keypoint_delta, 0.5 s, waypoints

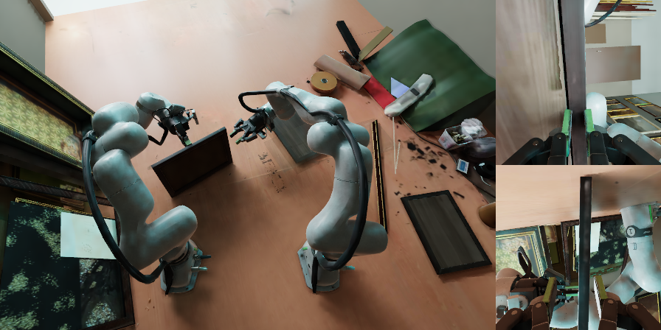R -43 1030 709, -78 26 -57, 56 -11 -82, 50. L -236 927 603, 56 -11 -82, -6 -99 9, 19. Camera 1168, 2 88 48, 100 -2 0

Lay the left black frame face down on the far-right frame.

R500500501497501504502500497 L495493503501519497499481501
